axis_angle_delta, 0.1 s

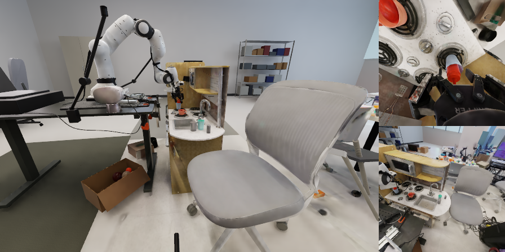R 545 243 153, 17 18 -97, -73 68 0, 71. Camera 503 -1257 468, 9 93 -35, 100 -10 0

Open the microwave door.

position: -2.0 -2.2 5.2; rotation: -0.12 -0.28 -0.95 0.7; gripper: 7.0
